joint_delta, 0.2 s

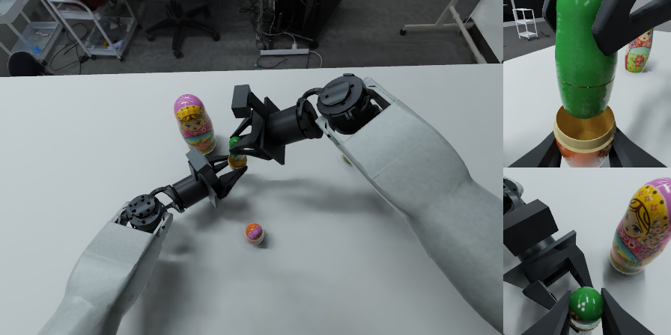R joints -15 -26 34 98 1 -26 59, 506 31 150, 8 81 -58, 100 -9 0, 24. L joints -9 15 -15 -91 7 -6 39, 504 34 67, 57 -81 -13, -82 -57 0, 36. Camera 254 -10 559, 44 3 -90, -1 -100 -3

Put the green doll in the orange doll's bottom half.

R502501501499501502497490 L500500500500500500500490
